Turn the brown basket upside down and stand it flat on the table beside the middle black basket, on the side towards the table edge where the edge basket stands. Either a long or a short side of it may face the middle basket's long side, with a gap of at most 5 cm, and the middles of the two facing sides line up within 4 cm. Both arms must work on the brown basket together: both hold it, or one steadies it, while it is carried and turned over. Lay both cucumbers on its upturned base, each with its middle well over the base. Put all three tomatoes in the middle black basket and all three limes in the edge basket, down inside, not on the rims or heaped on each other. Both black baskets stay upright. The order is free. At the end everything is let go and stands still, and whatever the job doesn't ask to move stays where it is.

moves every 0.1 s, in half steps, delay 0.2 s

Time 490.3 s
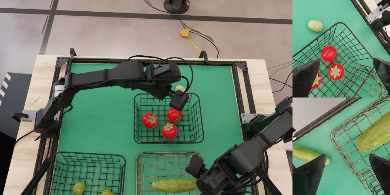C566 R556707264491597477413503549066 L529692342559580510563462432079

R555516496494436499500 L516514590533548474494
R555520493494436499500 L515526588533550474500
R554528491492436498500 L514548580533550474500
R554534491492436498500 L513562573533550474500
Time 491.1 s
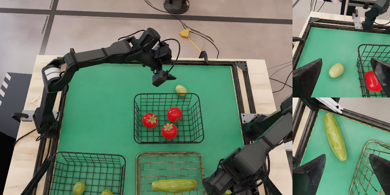C566 R577717261520593469408507462066 L534705375584553487491489401072

R533574478496470498500 L506628519529546477500
R522562482498490499500 L505636513524540478500
R510534489 L502610505513522486500
R504512495 L502578501504508495500
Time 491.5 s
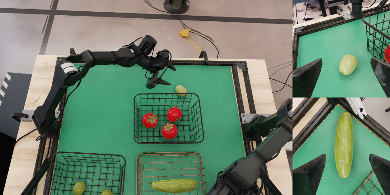C566 R585732256529592473423506436066 L535733380584542466457516411072

L502536501
L502512501
hold
hold
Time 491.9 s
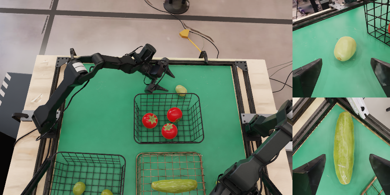C566 R586733256529592473423506437066 L535743380584541464454517413072

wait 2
R512520490500504500500 L513502495511504505500
R526542479501508498500 L525506490523506511500
R530560475501506498500 L545516480521506508500
R525566477 L559528475512504503500
R516554481 L552528481
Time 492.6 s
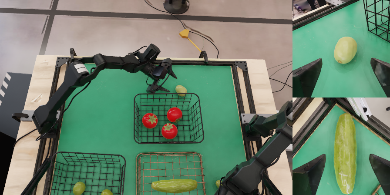C566 R590740253529592472421507440066 L540744378581548466450525418072

R513540486 L538520485
R506520492500502500460 L520512492499500502460
R502510496500500500460 L508506497500500500460
R498502499500500500471 L502502501500500500466
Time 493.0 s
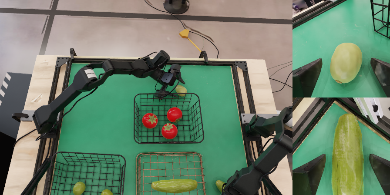C566 R593749250529592472421506439054 L548749374580550466449525418059

R500502500500500500482 L501500503500500500478
R498500499500500500482 L500502500500500500478
R500502500500500500482 L499500502500500500478
hold
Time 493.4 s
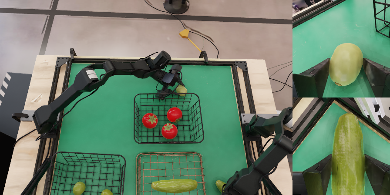C566 R593749250529592472421507439044 L549749374579550465448525418047

hold
hold
hold
R501468503 L500464509
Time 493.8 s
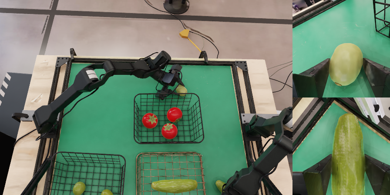C566 R593749250529592472421507440044 L549749374579550465448525418047

R501434503 L500428518
R494392504500514500490 L488386516505502503490
R489372508498528499490 L474366507509508504490
R478376514498546499490 L450370480513512506490
R470390516498556499490 L433382454515516510490
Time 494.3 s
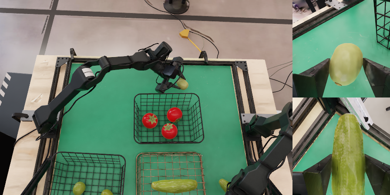C566 R591731251527592470416507447044 L547731378578553465446526420047

R459410520498562499490 L416418425516518512490
R453420524499562497490 L408440410518518513490
R445436526497562496490 L404466400519520511490
R442444527496562498490 L402482396518520513490
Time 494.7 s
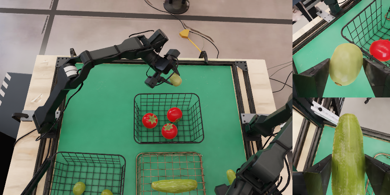C566 R585714254514592462402507479044 L534713367570561463437530429047

R437456529497562501490 L403494394520522514490
R431464531498562499490 L403502390522524515490
R430476533498562499490 L404506392522524515490
R429482532498562499490 L402504392522522515490
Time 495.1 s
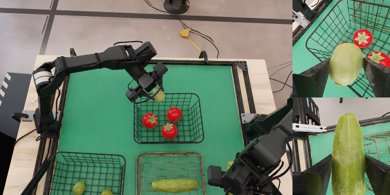C566 R572704259497591459403507522044 L514709346558572462424531443047

R426490533498562499490 L404504392522522515490
R427492531496562498490 L403504390522524515490
R426496533498562499490 L404504392522524515490
R422500535497562501490 L403504390520524514490
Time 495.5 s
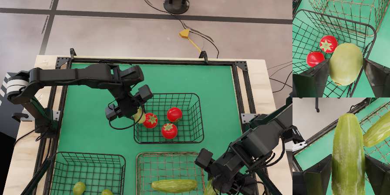C566 R556701267479591465425508565044 L492709322542584465411530465047

R420504536497562501490 L404512392520522514490
R417506537497562501490 L404518392520520514490
R417516537498560499490 L406534396518520513490
R415524536496558498490 L409546400516520512490
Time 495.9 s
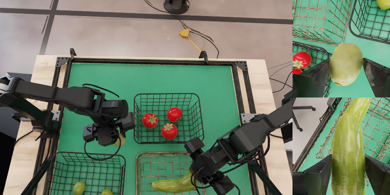C566 R541702274466591477459508591044 L473711300528592473404524484047

R427532531497548501490 L421570412516518512490
R441536525497540501490 L431584422515516510490
R463540515498526499490 L452594443512512508490
R477538511500516500490 L468594460511510505490
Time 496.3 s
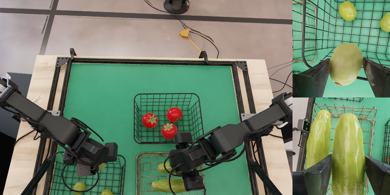C566 R528708280460591488490508599044 L458721283519596479402518497047

R489534504499506502490 L484584479507506504490
R496530500 L491572487
R498518499500500500514 L498558495
R500506500500500500514 L497548496
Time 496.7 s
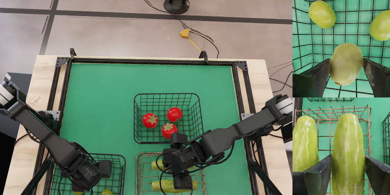C566 R524716282459591492499508600044 L452739277514598485401515505047

R500500500500500500512 L498538499
L500532500
L501518498500502500514
L500508500499502502514
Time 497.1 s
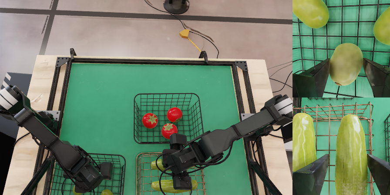C566 R524717282459591492499508600056 L451748276514598485401515504047

L497508501501502503512
hold
hold
hold
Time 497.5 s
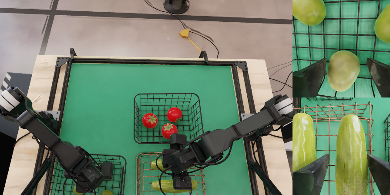C566 R524717282459591492499508600056 L452750276513598485401514505060

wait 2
R511470505 L496462505
R522438509 L492426507
R556420523499500502523 L487386514500498500519
R584424537500500500523 L480370519500498500519
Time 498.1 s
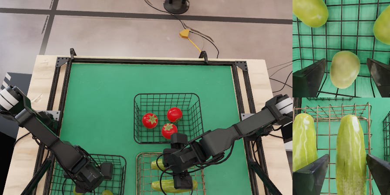C566 R525714282460591492499508600056 L451745276514598485401514505060

R583448536501500498514 L475360523498500499512
R566466528 L471364528
R535488515 L477392520
R511496505 L482420514
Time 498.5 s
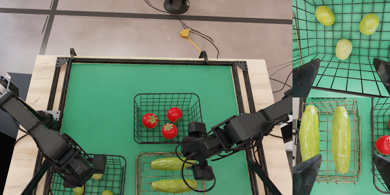C566 R539700288459591492499508600078 L448720280514598485401515505079

L492462507
L496486503
hold
hold
